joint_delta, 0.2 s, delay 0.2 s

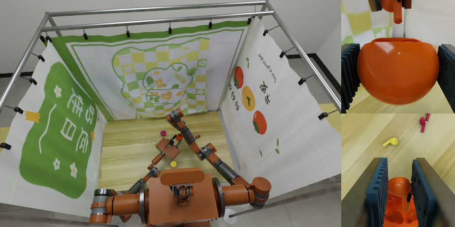R joints 155 -116 -108 -60 -20 127 65, 506 -76 183, 16 -32 -93, -74 -67 11, 16. L joints -83 -91 142 -103 25 13 -21, 462 -41 140, 68 -73 -5, -73 -69 3, 48. Camera -118 41 1395, 54 -3 -84, -8 -100 -2

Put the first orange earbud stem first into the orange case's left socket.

R499492498516497491513494 L494508502494497502499457
